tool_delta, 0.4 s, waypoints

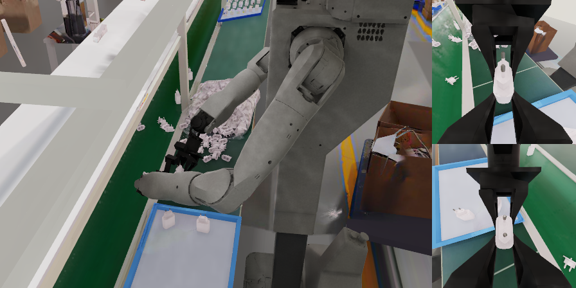R -137 1169 1506, -36 68 -64, -87 0 49, 26. L -152 1184 1479, 43 50 75, 87 1 -50, 26. Base. Head 0 60. Camera 1328, 0 56 83, 100 0 0

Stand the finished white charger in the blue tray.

R500500500500500500488 L502499499500500500484 B500500500
